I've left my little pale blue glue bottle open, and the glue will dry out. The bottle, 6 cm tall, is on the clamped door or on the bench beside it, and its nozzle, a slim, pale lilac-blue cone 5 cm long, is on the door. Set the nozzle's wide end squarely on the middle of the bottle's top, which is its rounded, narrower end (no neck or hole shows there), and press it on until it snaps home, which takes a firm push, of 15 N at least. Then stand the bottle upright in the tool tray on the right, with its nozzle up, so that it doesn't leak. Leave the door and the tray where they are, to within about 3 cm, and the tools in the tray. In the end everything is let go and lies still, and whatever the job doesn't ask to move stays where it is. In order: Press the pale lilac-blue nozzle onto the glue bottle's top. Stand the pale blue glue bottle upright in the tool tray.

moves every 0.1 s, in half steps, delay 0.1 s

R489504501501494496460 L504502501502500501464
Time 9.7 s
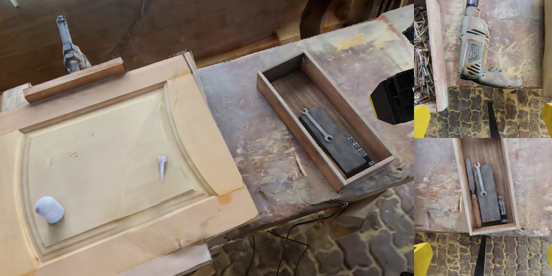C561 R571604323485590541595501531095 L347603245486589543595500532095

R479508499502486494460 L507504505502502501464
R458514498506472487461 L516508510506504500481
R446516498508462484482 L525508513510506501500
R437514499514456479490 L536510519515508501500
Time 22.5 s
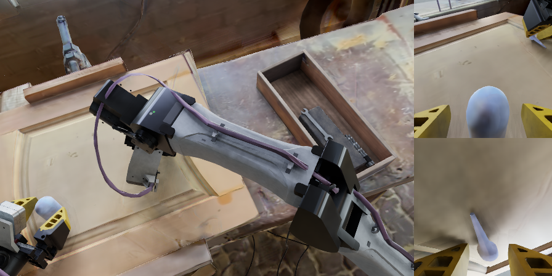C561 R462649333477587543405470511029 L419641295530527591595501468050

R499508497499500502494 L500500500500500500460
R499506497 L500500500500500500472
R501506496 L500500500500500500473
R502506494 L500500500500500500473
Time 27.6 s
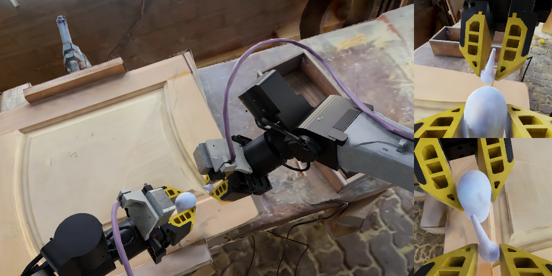C561 R495633297425561475471503596017 L486634293578525557559499419028

R502430488476526545490 L544528490501514504490
R497432497486520540490 L535524491501512504490
R495432502491516537490 L528522493501510504490
R494436506496514535490 L525520494501510504490
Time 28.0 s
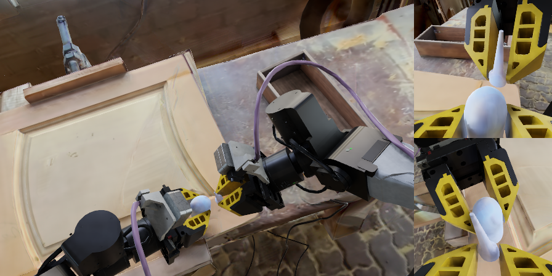C561 R498632292415547475482519597017 L491636292581526552554498416028

R499442504498514531490 L523518495501508504490
R499442502498514529490 L523520493501508504490
R495440507503512527490 L520520492501508504490
R497442508505512527490 L519520494501508504490
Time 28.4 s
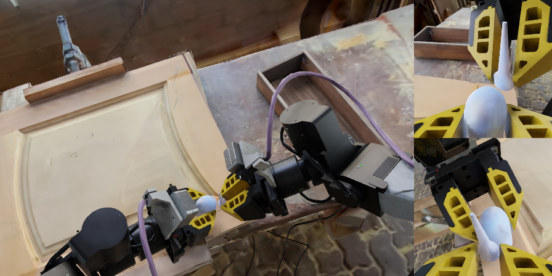C561 R500631290411539477487528595017 L494636292583526550552498415028

R500444506503512527490 L519520494501506504490
R500448506506510525490 L517520495501506504490
R497444509511508523490 L515520494501506504490
R493444514516506522490 L511518493501504504490
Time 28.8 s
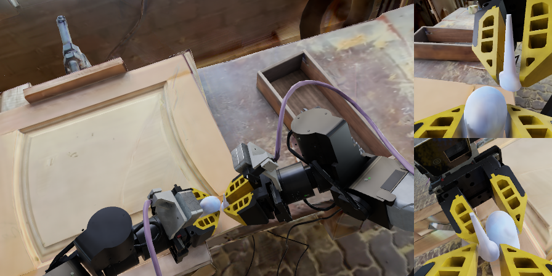C561 R501631289408534479491534594017 L495637292583526549551498414028

R493448514517504519490 L508516494
R494452513518504517490 L508516494
R495454513518502517490 L508516496
R494458513518502515490 L508514496
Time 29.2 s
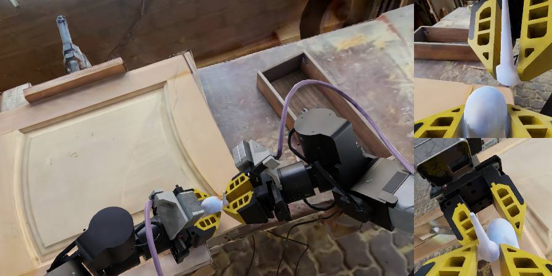C561 R501629289407531480491534594017 L496638292583526548551499414028

R494468511515502512490 L506512496
R495480509510502508490 L506504496
R495486507507502505490
R498492506 L497496503
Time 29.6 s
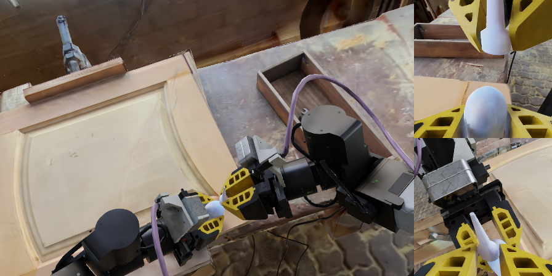C561 R500625290406527481489528595017 L497640291584528547549500413028

R499496504 L497498503
L497498503
L497498503
L497498503
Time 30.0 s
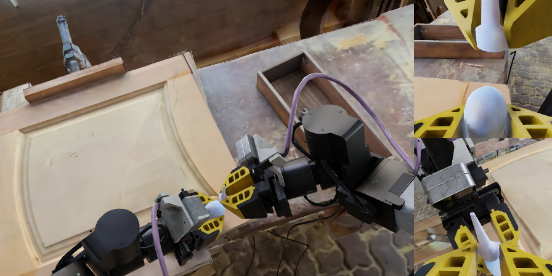C561 R500624291405527482489526596017 L497639291584527547549500413028

L497498503
hold
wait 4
L500504500
L500508500
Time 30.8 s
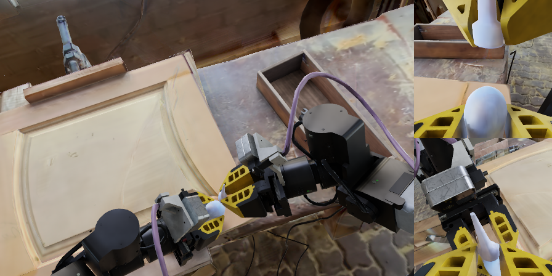C561 R500624291405527483490526596017 L497639291584527547549500413028

L500514500
L500518500
L500524500
L500526500
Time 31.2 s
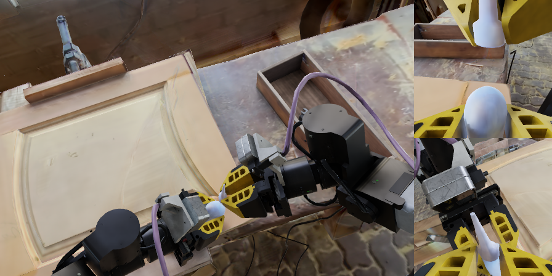C561 R500624291405527483490526596017 L497640291584528547549500413028

L498526499
L499526497
L497524497
L497522497
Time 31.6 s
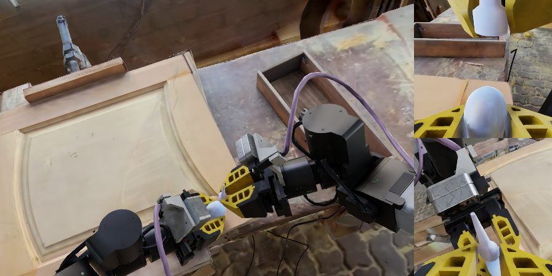C561 R500624291405527483490526596017 L497641291584527547549500413028

L497522497
L498522495
L498520495
L495520496
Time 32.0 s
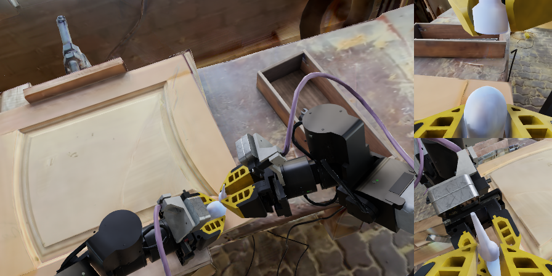C561 R500624291405527483490526596017 L498642291584527547549500413028

L497520497
L497520497
L497520497
L496520499
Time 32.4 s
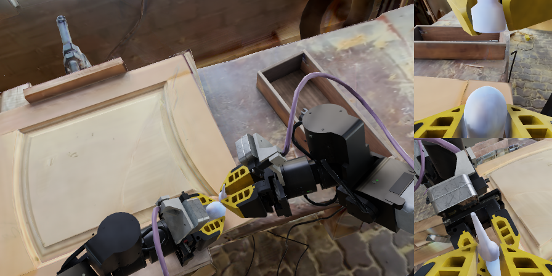C561 R500624291405527483490526596017 L497642291584525548549501413028

L497520497
L499520497494500504490
L499518497494500504490
L500500500500500500490
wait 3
R498514499504500501490
R497528497508500503490
R495540496509502503490
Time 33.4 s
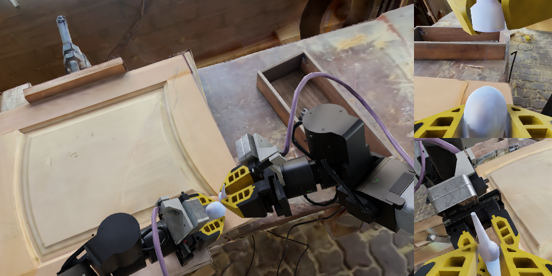C561 R500624291405526483490526596017 L497642291584524548549501413028

R495552496508502501490
R494544498
R492538499
R492534499
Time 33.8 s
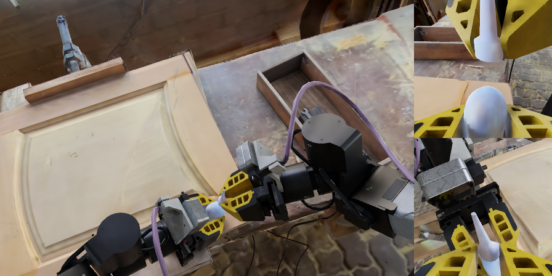C561 R500628291405526484490523597017 L497642291584524548549501413028

R495532496
R495530496
R493526495
R491528495
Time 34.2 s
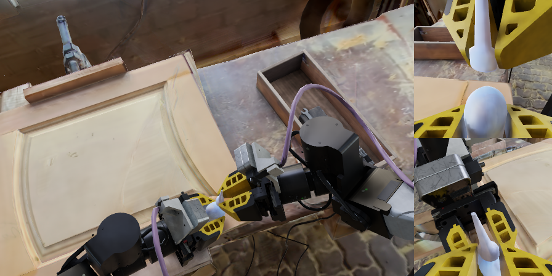C561 R499629291404525485490521597017 L497642291584524548549501413028

R491528495
R491528495
R491526495
R495530496
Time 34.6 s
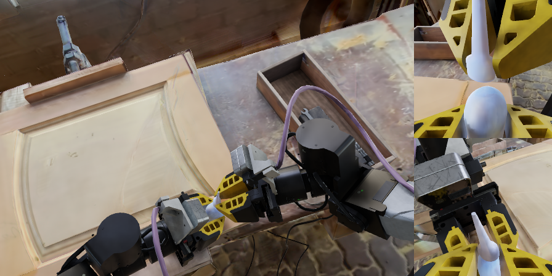C561 R497630290404525485490520597017 L497642291584524548549501413028

R499534497
R501532498
R501532496495502496490
R503532497494502494490
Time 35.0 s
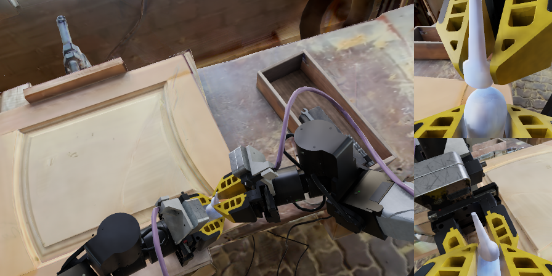C561 R497630291404524485489519598017 L497642291584524548549501413028

R503532497494502494490
R503532497494500494490
R503532497494500494490
R504532495494500494490
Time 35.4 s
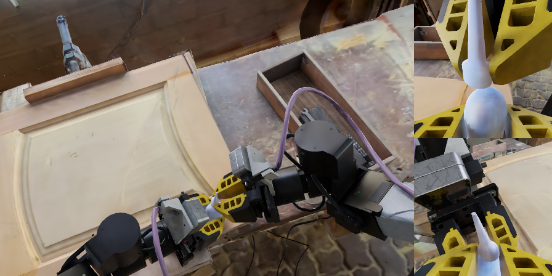C561 R497630291404523485489518598017 L497642291584524548549501413028

R504532495493502491490
R504530495491502490490
R506530496491502489490
R504528499491502489490
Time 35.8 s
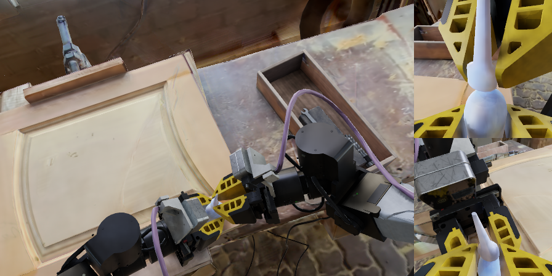C561 R496630290404522484488517598017 L497642291584524548549500413028

R504526499493504489490
R504528499493504489490
R508524503493504489490
R509520503493504489490
R512520502493502489490
R514518503493502491490
R511510504
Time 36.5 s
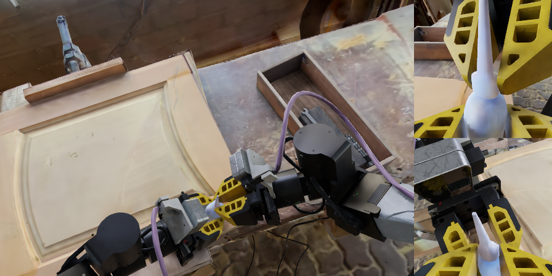C561 R497632290404525484489520597017 L497642291585524548549501413028

R513506505
R511508504
R509508503
R505512504
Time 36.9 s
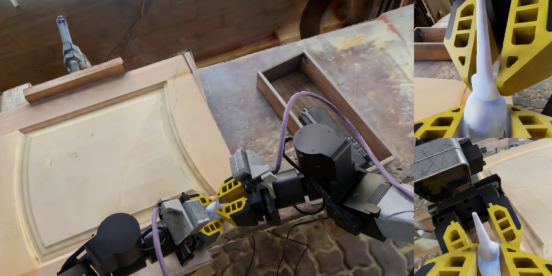C561 R497632289405525483489521597017 L497642291585524547548502413028

R502512501
R501512503
R503510503
R503510503
R503510503
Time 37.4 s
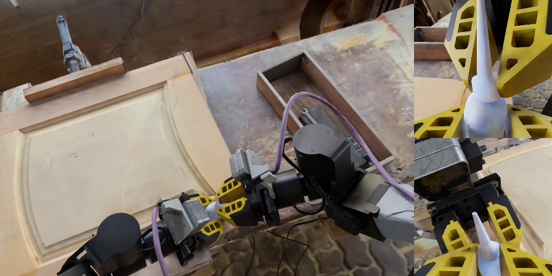C561 R497633289405525483489521597017 L497642291585524548549501413028

R504510501
R504510501
R504510501
R502508501
R502508501
R503508499499500497531
R503508499499500497531
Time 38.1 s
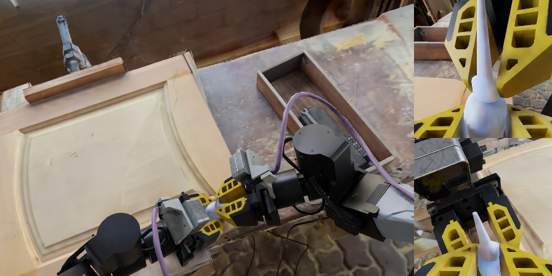C561 R497633290405525484489521597019 L497642291585524548549501413028

R503508499499500497525
R497482503504500506500
R495476502506500506500
R495476502506500506500
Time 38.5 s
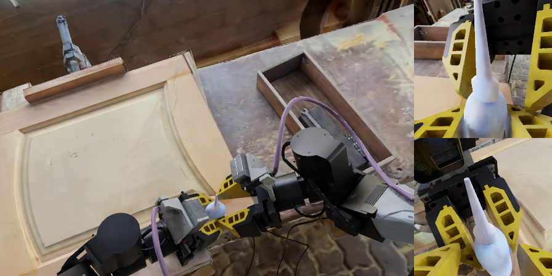C561 R498637289406529484491524597046 L497642291584524548549500413028

R495476502506500506500
R495478502506500506500
R495478502506500506500
R495478502506500506500
R497482503504500506500
R497486503
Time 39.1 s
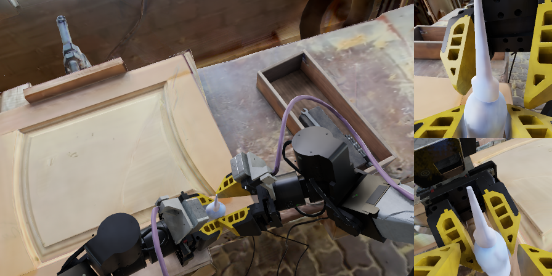C561 R498636290405528485491523597046 L497642291584524548549500413028

R497492501
R498496499
hold
hold
